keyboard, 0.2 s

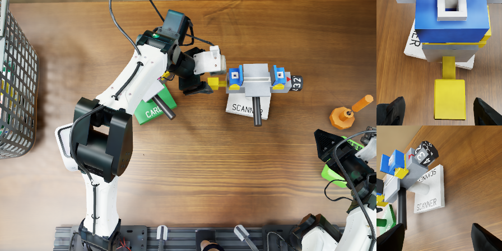R 329 761 206, -30 48 82, 68 71 -17, 62. L 46 796 387, 63 77 3, 1 2 -100, 61. Camera 906, -1 95 30, 100 1 0

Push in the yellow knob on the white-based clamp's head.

L> f1 s1
